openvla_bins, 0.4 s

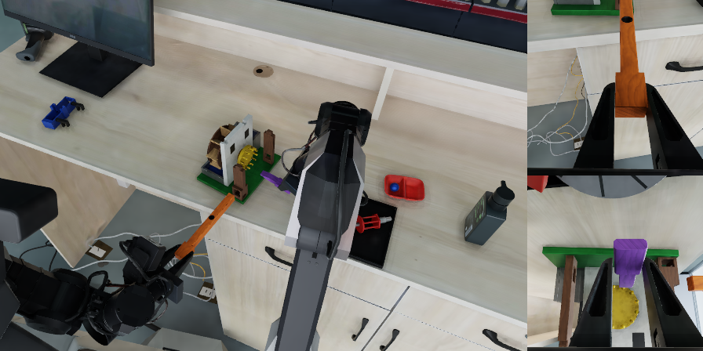R 46 16 834, -48 33 81, -48 68 -56, 21. L -148 144 735, 52 -47 72, 84 43 -33, 22. Camera 704, 2 -63 -78

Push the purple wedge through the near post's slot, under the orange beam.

128 128 128 128 128 128 24 131 128 132 128 128 128 24
